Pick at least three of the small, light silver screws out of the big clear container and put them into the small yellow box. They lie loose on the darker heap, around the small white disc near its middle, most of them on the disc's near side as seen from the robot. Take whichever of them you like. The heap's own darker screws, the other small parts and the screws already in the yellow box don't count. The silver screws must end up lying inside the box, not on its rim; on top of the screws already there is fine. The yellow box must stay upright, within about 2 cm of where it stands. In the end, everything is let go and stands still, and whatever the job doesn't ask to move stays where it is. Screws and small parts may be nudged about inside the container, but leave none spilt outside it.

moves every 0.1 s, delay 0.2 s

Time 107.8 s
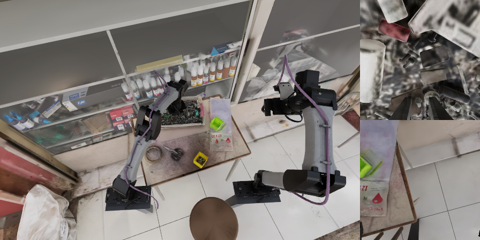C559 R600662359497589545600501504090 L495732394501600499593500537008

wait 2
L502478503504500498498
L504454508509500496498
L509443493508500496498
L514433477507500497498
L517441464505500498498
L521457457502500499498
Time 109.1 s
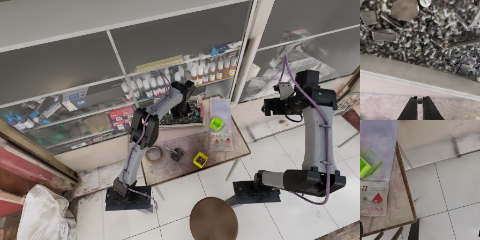C559 R600662359497589545600501504090 L502716376502600500594499535004

L521479465504497499498
L520482465504497499498
L519485464503497499498
L519486464503497499498
L519486465503497499498
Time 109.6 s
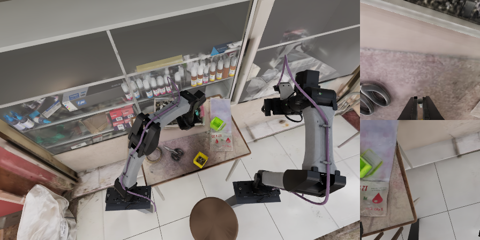C559 R600662359497589545600501504090 L509714360500600498594500535004

L519487464503497499498
L519488463503497499498
L518489463503497499498
L519492463503496499498
L519495463503496498498
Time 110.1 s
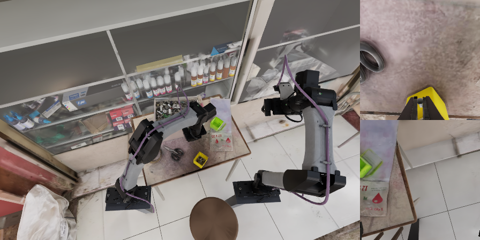C559 R600662359497589545600501504090 L517714344498600497594503534004

L518496464502496498498
L516502469502496498498
L515505475503496497498
L513507480503496497498
L512505485503497497498
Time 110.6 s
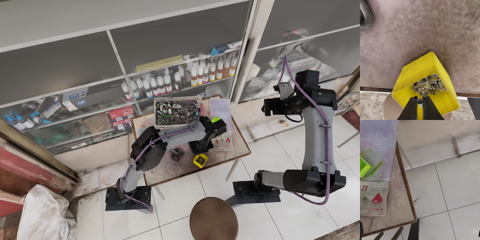C559 R600662359497589545600501504090 L523717328496600497594505535004

L511499492503497496498
L507500498502498497498
L503502501502498498498
L502504501
L501505501
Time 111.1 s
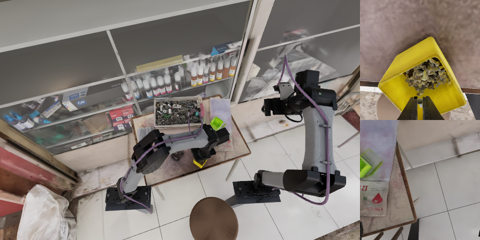C559 R600662359497589545600501504090 L526721323497600498593503536004

L502505502
L501506502
L501507502
L500506502
L501503502
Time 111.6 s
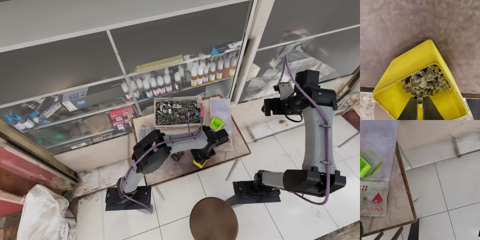C559 R600662359497589545600501504090 L526724324499600498593502537004

L501501502
L500501501
hold
hold
hold
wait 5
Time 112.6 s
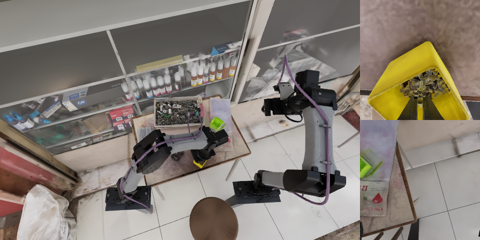C559 R600662359497589545600501504090 L526725324499600498593501537004

hold
hold
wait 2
L500499500500500500514
L500499500500500500507
hold
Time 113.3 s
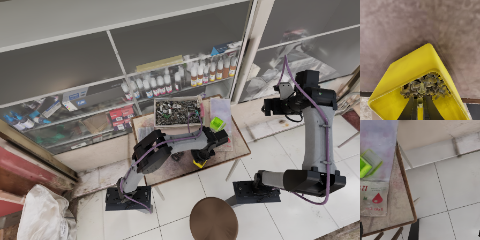C559 R600662359497589545600501504090 L526725324499600499593502537005

hold
hold
hold
hold
L500476500
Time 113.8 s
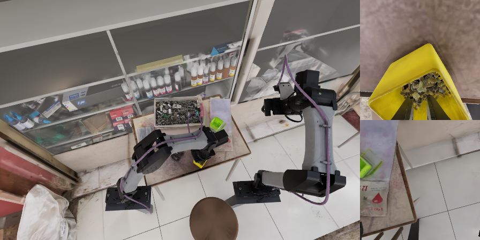C559 R600662359497589545600501504090 L526725324499600499593502537010

L500453500
L496454514501501499500
L487465526
L478479533
L477485539501503500500
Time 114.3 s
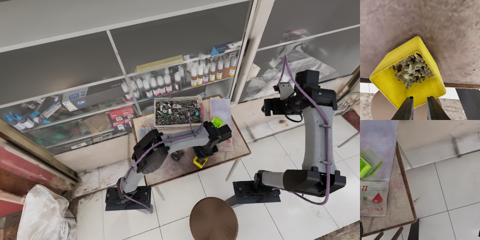C559 R600662359497589545600501504090 L528716326500600500593500538010

L483489540502505499500
L485494540502506499500
L486498541502506499500
L486502542501506500500
L485504542501506500500
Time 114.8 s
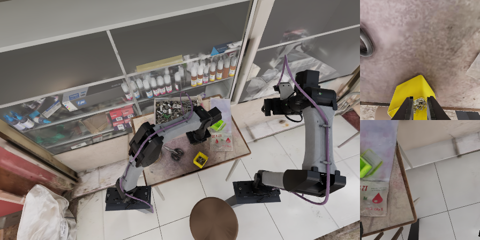C559 R600662359497589545600501504090 L520712343501600501592499539010

L486504542501506499500
L486505542501506499500
L487505542502506499500
L487506542502506499500
L487507541501506499500
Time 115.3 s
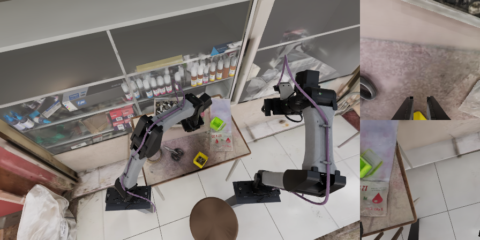C559 R600662359497589545600501504090 L514713361501600502593498538010

L487508541501506499500
L487510541501506499500
L486512539501506500500
L487513539501506499500
L491509525501505499500
